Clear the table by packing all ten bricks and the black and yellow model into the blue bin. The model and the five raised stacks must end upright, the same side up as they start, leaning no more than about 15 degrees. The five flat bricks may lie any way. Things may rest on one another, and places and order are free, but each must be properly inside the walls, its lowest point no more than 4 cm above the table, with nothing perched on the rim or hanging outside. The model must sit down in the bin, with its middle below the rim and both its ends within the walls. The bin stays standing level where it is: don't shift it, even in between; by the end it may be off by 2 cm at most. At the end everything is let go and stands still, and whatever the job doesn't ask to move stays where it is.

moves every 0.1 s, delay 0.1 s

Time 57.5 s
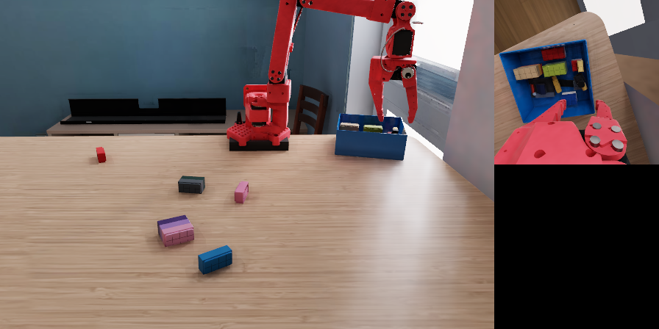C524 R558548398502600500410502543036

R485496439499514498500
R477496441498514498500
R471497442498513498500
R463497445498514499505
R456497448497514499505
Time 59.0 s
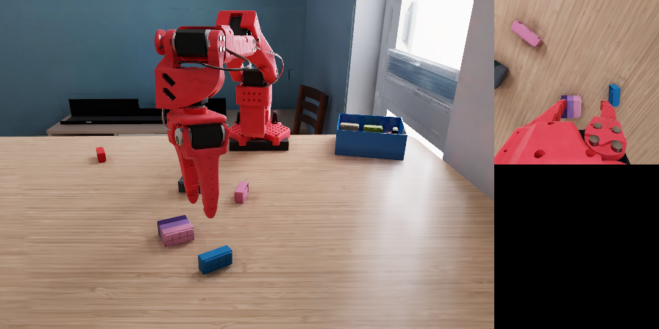C524 R485555342497599490457508590041

R489501501
R495497501
R499496500
R498496499
R498495499
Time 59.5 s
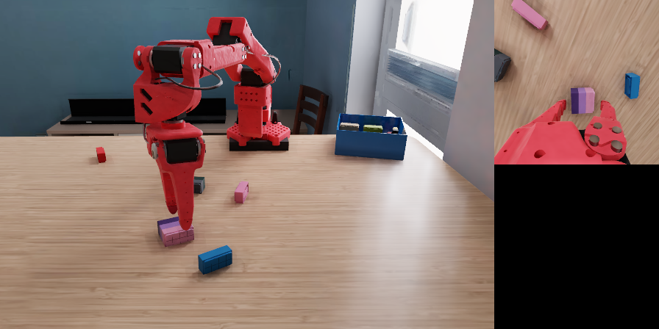C524 R481558343497600491459507591041

R498494498
R499498501
R499498500
hold
hold
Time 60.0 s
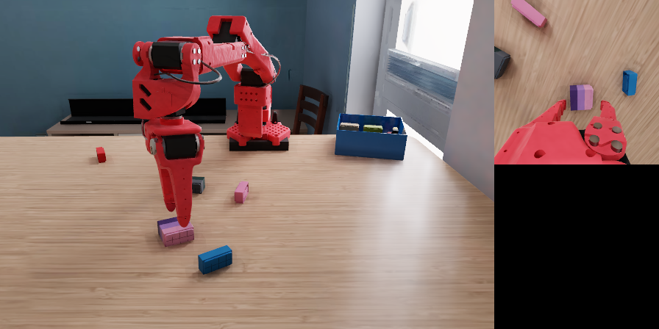C524 R481557342496599489459508591041

hold
R499503500500502500500
R498508500
R499509499
R500511499
R502509498499500500495
R503507497499499500495
